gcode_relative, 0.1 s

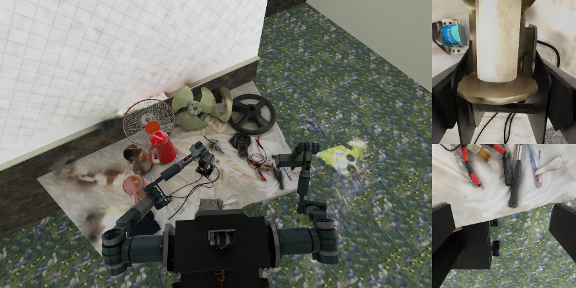R 435 -415 244, 3 1 -100, -2 -100 -1, 80. L 565 68 141, 14 -8 -99, -54 -84 -1, 49. Camera -84 17 1506, 49 -2 -87, -5 -100 -1

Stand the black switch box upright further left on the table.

T2 G91 G1 X-1.0 Y1.0 Z5.4 A0.1 B0.1 C0.0 S41.9
